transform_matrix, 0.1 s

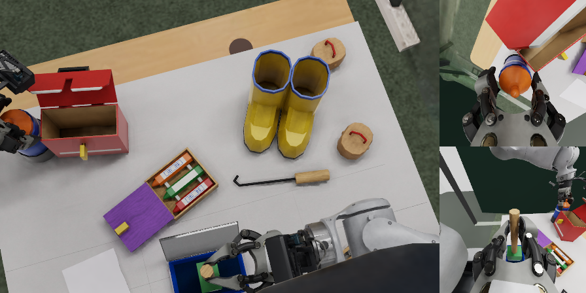R 235 41 235, 7 100 4, 100 -7 0, 18. L 569 294 128, 26 -29 -92, -81 -58 -5, 70. Camera 193 38 1048, 26 -7 -96, -28 -96 0
right matrix: -0.006 0.998 0.067 0.235 -0.044 -0.067 0.997 0.041 0.999 0.003 0.045 0.235; gripper: 0.018
left matrix: 0.518 -0.815 0.260 0.569 -0.764 -0.578 -0.287 0.294 0.384 -0.051 -0.922 0.128; gripper: 0.070

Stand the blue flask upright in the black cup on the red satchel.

right matrix: -0.007 0.998 0.067 0.235 -0.044 -0.067 0.997 0.041 0.999 0.004 0.044 0.235; gripper: 0.000
left matrix: 0.529 -0.822 0.211 0.577 -0.776 -0.569 -0.273 0.289 0.344 -0.019 -0.939 0.129; gripper: 0.030
